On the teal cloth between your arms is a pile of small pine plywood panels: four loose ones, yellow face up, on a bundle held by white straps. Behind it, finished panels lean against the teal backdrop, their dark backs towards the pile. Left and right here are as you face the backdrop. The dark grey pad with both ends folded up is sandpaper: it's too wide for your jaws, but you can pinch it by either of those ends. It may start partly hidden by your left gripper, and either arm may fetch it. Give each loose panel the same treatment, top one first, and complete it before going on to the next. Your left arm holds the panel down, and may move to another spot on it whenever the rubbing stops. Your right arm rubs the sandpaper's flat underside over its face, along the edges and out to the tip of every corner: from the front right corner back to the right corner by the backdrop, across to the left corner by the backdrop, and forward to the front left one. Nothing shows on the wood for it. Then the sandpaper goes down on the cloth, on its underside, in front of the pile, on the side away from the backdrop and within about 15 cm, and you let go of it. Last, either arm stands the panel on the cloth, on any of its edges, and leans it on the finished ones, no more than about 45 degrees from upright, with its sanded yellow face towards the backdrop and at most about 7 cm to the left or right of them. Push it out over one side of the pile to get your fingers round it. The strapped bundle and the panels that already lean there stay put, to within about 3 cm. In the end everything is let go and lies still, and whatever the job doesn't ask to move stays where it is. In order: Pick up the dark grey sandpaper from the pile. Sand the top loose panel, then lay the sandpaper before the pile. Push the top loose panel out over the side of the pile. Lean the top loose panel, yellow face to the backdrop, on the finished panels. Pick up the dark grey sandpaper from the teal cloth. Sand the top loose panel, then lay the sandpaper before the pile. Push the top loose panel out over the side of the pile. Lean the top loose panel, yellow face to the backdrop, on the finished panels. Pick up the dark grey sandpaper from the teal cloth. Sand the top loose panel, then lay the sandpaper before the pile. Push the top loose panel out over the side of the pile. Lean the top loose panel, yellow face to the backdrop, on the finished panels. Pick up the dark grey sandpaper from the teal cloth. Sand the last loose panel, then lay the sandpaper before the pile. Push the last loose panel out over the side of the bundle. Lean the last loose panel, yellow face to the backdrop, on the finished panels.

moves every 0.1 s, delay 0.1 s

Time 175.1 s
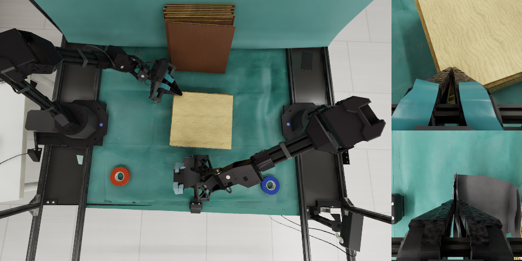C580 R504684231458591497502504600003 L489679312580550467461500408000

R545517501499503505498 L489488490500495501500
R537518501499502505498 L487485485500491500500
R519515500499501504498 L487487478500487499500
R504510498499499504498 L487491473500485498500
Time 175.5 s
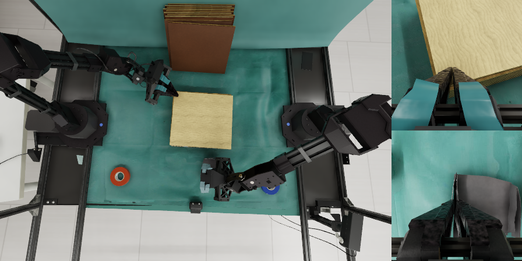C580 R520695231457590500506504600003 L485677309581553474470500405000

R496501499499499504498 L486495471499483498500
R495498499 L485497471499482499500
R496496499500499502528 L484498471499482500500
R496496500500500501528 L484499472498482500500
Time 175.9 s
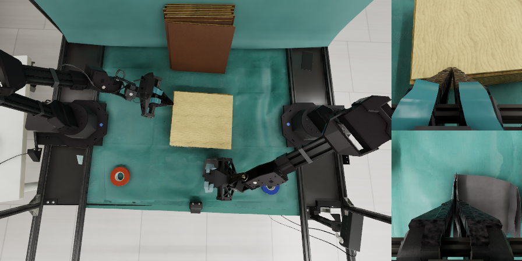C580 R520696231455589499506504600011 L480676299585553492489503401000

R496496500500500501519 L486500476497483499500
R495496500 L487503479496484499500
R497490500498499503500 L493508486496488500500
R499484500497499503500 L498511492496492500500
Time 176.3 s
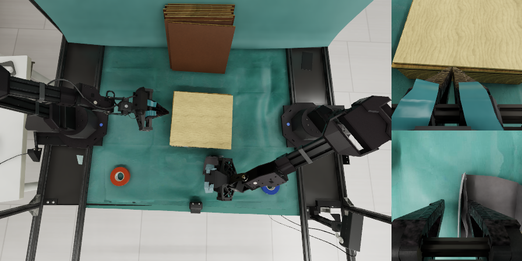C580 R520696231455589499505504600029 L477677291585552505505503400000

R505473500495497505500 L501510498498495500500
R508464501493496506500 L502509499
R517462503489490508500 L501505497
R524466506486485509500 L501501497
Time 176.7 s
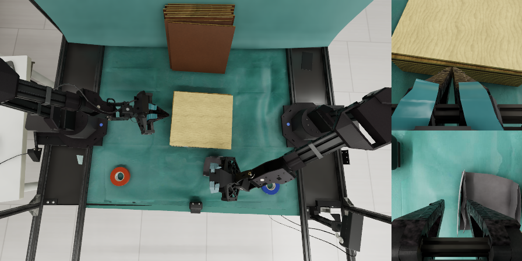C580 R524687230451586489496510599029 L477681292584553509510501400000

R526472510486484512500 L501499498
R525478512487486515500 L501499498
R526482512491489518500 L501499498
R526483512494491521500 L501498498
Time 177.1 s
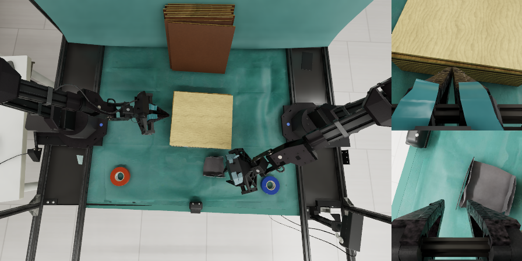C580 R534680234443575467472520594029 L477681292584553509510501401000

R522486508498492519505 L500499498
R516490509502496516505
R518490510504497518500
R522491513508498520500
